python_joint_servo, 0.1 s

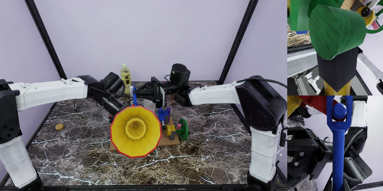R joints 41 113 75 43 -70 -73, 280 26 275, -31 95 4, 22 3 98, 13. L joints -43 102 82 -47 51 -80, 201 34 178, -36 -73 -58, 57 -66 49, 29. Camera -171 -6 653, 76 1 -65, 0 -100 -1
right.servo_j([0.713, 1.969, 1.311, 0.747, -1.215, -1.282])
right.gripper.move(0.013)
left.servo_j([-0.745, 1.788, 1.423, -0.822, 0.890, -1.392])
left.gripper.move(0.029)

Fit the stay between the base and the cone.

right.servo_j([0.713, 1.969, 1.296, 0.767, -1.214, -1.272])
right.gripper.move(0.000)
left.servo_j([-0.742, 1.800, 1.433, -0.822, 0.908, -1.398])
left.gripper.move(0.016)
